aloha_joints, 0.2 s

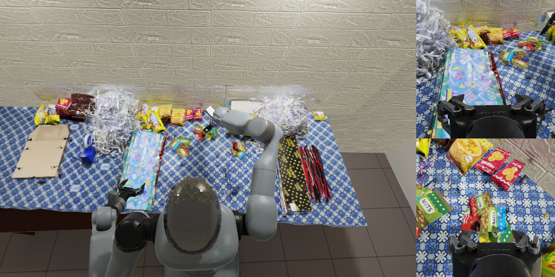R joints 34 79 -112 64 117 -32 -5, 664 -74 110, 31 20 -93, 65 -75 5, 82. L joints 130 -72 -75 -136 -28 32 31, 292 348 178, 77 -20 -60, -25 -97 1, 102. Camera -90 -27 1339, 48 -3 -88, -4 -100 1
[2.265, -1.258, -1.303, -2.372, -0.491, 0.550, 0.536, 1.00, 0.591, 1.380, -1.953, 1.113, 2.047, -0.560, -0.094, 0.80]

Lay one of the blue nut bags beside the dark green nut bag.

[2.265, -1.258, -1.303, -2.372, -0.491, 0.550, 0.536, 1.00, 0.588, 1.384, -1.957, 1.105, 2.076, -0.549, -0.071, 0.80]
